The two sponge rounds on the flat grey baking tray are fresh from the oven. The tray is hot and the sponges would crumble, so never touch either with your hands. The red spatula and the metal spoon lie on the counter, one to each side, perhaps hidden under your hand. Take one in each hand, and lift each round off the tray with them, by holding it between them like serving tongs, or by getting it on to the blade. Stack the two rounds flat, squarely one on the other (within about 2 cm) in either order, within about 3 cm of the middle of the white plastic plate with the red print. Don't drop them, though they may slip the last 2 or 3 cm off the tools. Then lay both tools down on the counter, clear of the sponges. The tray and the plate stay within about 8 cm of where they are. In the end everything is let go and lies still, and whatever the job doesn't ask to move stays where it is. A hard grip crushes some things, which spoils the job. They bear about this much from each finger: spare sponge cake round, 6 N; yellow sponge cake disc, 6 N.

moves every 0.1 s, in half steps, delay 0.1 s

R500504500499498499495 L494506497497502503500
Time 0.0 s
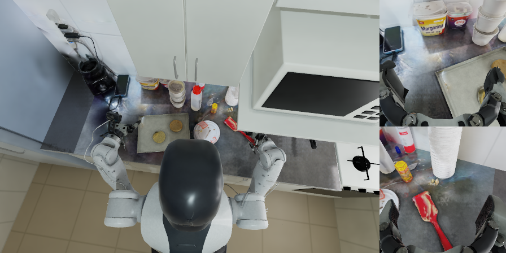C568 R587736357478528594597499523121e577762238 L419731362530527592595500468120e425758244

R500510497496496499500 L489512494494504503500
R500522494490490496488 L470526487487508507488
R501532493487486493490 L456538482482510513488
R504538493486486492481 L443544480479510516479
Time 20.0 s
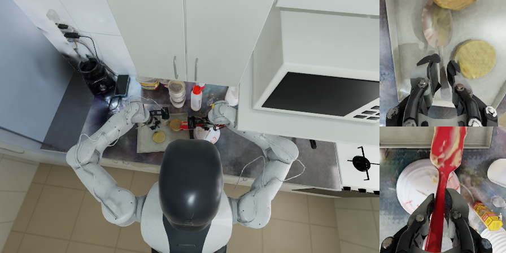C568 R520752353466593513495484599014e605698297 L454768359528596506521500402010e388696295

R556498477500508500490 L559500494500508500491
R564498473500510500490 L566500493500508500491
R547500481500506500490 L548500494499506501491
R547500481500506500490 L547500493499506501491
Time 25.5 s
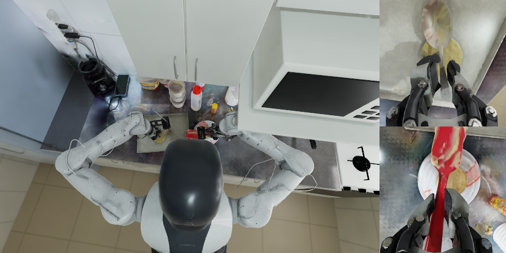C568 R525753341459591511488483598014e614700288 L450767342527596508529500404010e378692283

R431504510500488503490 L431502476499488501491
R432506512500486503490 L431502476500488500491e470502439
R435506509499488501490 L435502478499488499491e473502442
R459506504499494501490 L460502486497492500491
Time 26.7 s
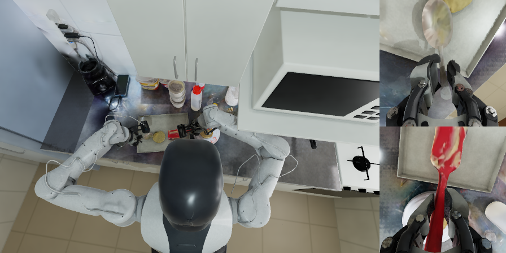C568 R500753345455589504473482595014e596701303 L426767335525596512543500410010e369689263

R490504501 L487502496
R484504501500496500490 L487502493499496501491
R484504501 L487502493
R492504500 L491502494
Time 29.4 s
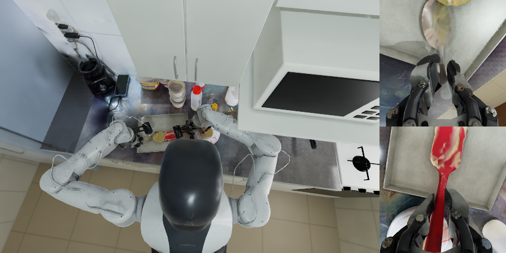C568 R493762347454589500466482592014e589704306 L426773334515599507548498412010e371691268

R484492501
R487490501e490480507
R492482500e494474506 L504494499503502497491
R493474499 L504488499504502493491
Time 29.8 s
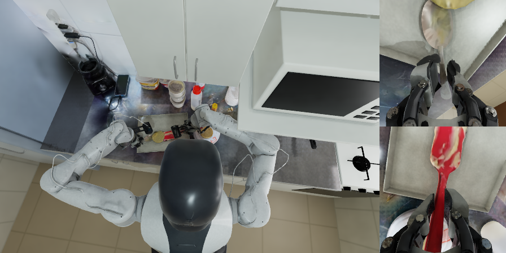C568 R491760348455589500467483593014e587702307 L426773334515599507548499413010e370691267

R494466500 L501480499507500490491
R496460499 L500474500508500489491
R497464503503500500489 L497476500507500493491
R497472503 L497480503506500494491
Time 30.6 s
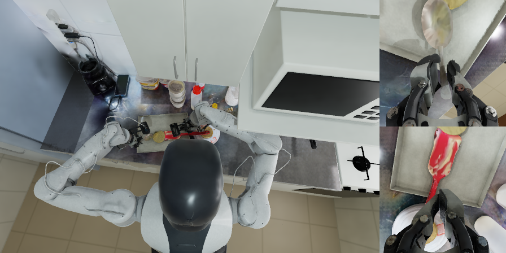C568 R491753347454589501467482592000e588697308 L427768333524596511547499412010e369689262

L496498501
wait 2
R516512501497506506514
R530528501493510513511
R541544501489514514528
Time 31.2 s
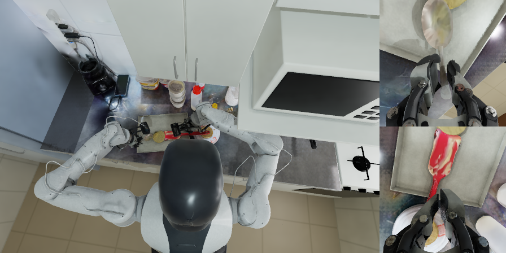C568 R493755348450587501471482594010e591699306 L427768333524597511547499412010e369689262

R540542500490514513521
R534536500492512511513
R527530498493510510500
R521524499494508509512
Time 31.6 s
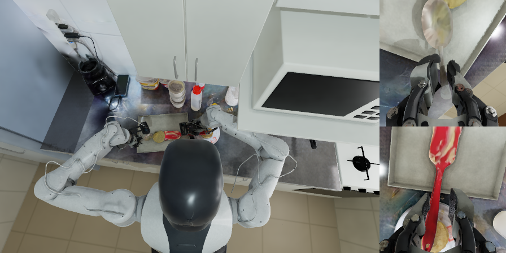C568 R500762348443582501480485597030e598705301 L427768333524597511547499412010e369689262

R517520497496506507511
R514516497497504506507
R511514497497504503500e510496493
R510512499497504503500e510494496
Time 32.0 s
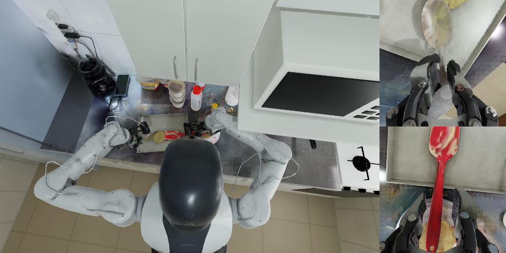C568 R503765348440580501485487598041e602708298 L427768333524597511547499412010e369689262

R511510500497502503500
R513512501499504504500
R510512501
R506508500
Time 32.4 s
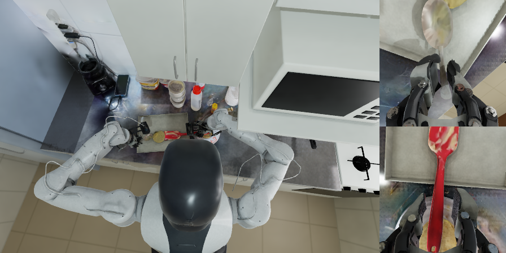C568 R505767348438579502487488598041e603707297 L427768333524597511547499412010e369689262

hold
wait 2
R501508499
R501516499
R501518499
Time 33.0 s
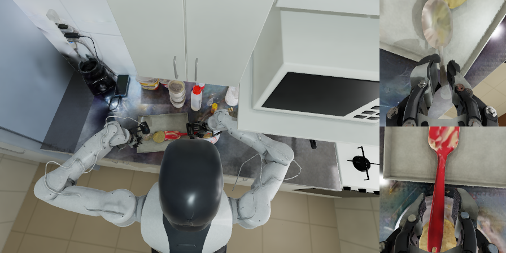C568 R505768348438578502487487598041e603708296 L427768333524597511547499412010e369689262

R501518499
R500518500
R499516499
R499514499497500500495
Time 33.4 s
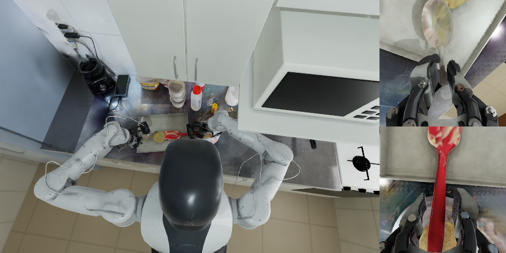C568 R505771348438578502487487598041e603709296 L427768333524597511547499412010e369689262

R500516500497500500495e499492504
R501512499500502500460e500492503
R503504503501502499462
R500498500500500500476
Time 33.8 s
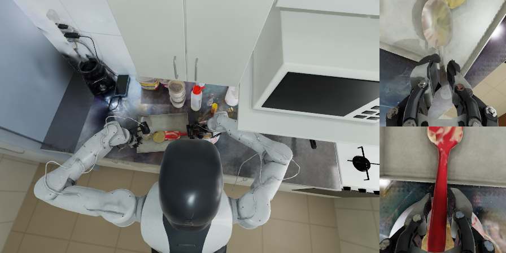C568 R505773348438578502488488599024e603709297 L427768333524597511547499412010e369689262

R500498500500498500477
R500498500500498500477
hold
hold
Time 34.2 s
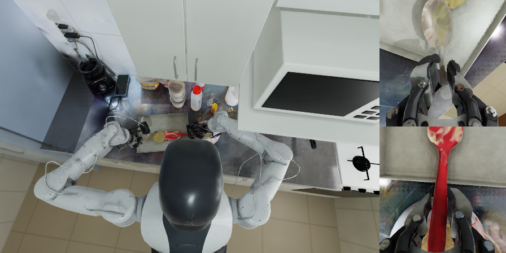C568 R505773348438578501487488598024e603708297 L427768333524597511547499412010e369689262

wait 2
R506490500500500494490 L494500503
R513480499500500492490 L487500504
R513458499501498484490 L482498507501500499491
R513448499501498482490 L480498509
R504458501504498487490 L484500507
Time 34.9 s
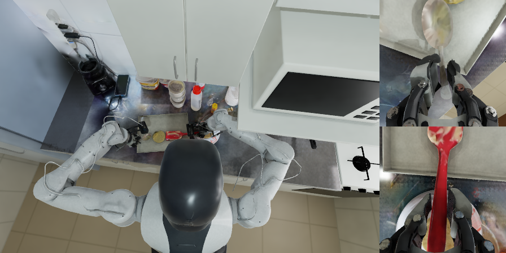C568 R508766347446584501486490599024e602704298 L423768334524596512547499412010e369689261

R499468501503498489490 L494500503501502501491
R496470499499498487490 L499498501
R493466501501498490490
R497474506503498492490
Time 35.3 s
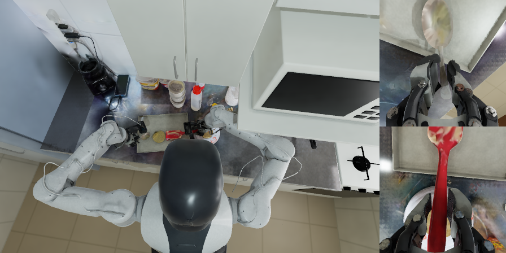C568 R507760347453588501484491598024e600698301 L422768335524596512546500411010e369689261

R499482501501498493490
R496486501500498494490
R497486503500500494490
R499486501501500493490 L500498500
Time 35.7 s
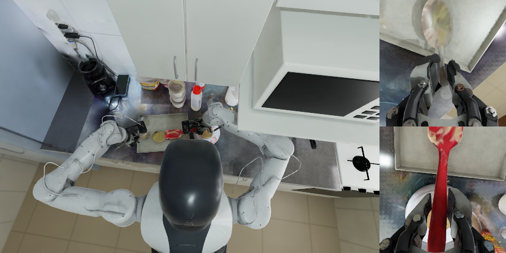C568 R507757348457590500483492598024e598695302 L422768335524596512546500411010e369689261

R499486501501500493490
R499486501
R499492501
hold
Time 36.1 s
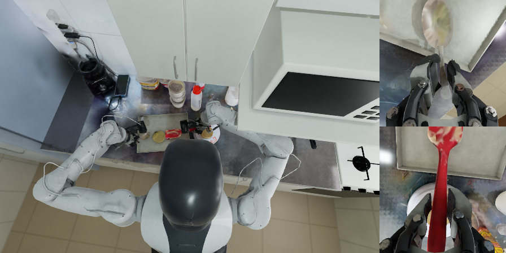C568 R506754348459591501482492598024e597693303 L422767335524596512546500411010e369689261

hold
hold
R501508501 L500506500500500503491
R500516500500500497490 L500512500497500506491
R499528499 L506520500493500510491
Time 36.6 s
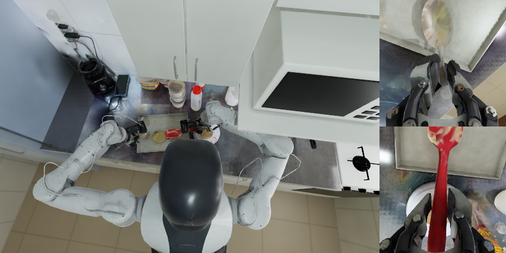C568 R506755348460592501483491598024e596693303 L422768335522597512546500411010e369689262

R497536497 L506528500490500513491
R493534499 L511524500493500510491
R489528497 L513520499494500506491
R483514497 L511512500
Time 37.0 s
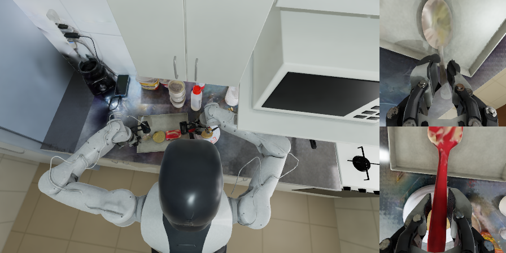C568 R505761348461592501482491598024e595695304 L424772335515599507546499411010e371690268

R482506496 L511508500
R480500497 L508504500
R482500496 L506504497
R486498497 L503504497
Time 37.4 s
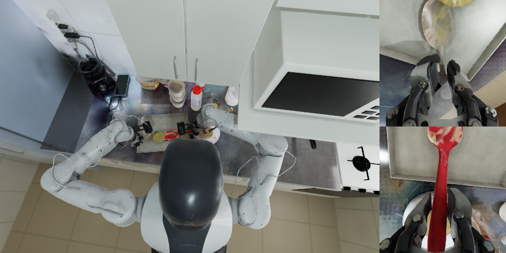C568 R501762348461592501482492598024e592696305 L426772335515599507546499411010e371691269

R490494499 L503504497
R494486500 L501498499501500499491
R494476500 L500492497501500496491
R496466501 L500482497506500491491
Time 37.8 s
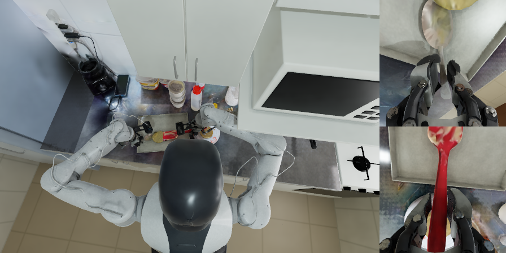C568 R500760347461592500483492598024e591694306 L426772335516598507546499411010e371691268

R497462500 L500474500508500489491
R497466500 L499478501507500490491
R497474500 L499482501504500493491
R499486499 L501490501
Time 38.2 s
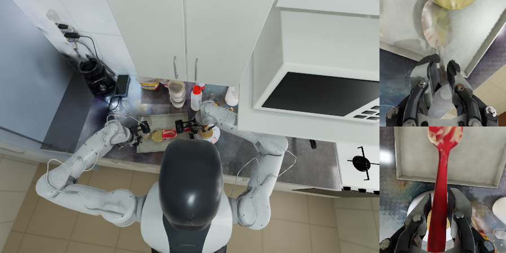C568 R500754348461592501483492598024e591692306 L426768334522597511546499411010e369689264

R499494499 L501494501
R497496497
R499496499
hold
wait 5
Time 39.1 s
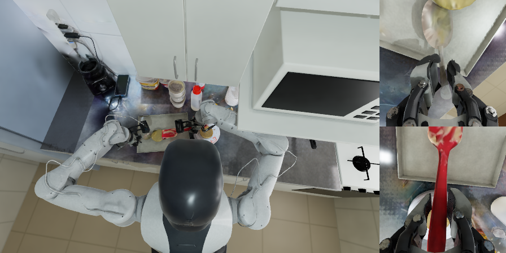C568 R500753348461592501482492598024e592691306 L426767335523597511546499411010e369689264

R504500499 L504500501
R508500497500502500490 L508500503
R520500494500506500490 L518502507501504501491
R528500491500508500490 L527502510501508501491
R542502489500510500490 L540500514500510500491
